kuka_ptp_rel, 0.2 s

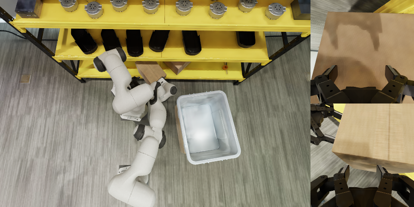R joints 67 100 18 -33 28 146 -138, 156 536 209, -36 46 -81, 74 67 5, 50. L joints 119 83 5 -111 -98 104 -32, 1 601 140, 78 51 -35, -55 83 -1, 85. Camera 125 4 1648, 0 23 -97, 100 -2 0

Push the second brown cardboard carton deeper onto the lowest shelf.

R: GRIP(50.3)
L: PTP_REL {A1 -0.10, A2 0.01, A3 -0.22, A4 0.00, A5 -0.19, A6 0.20, A7 0.03}
L: GRIP(84.8)
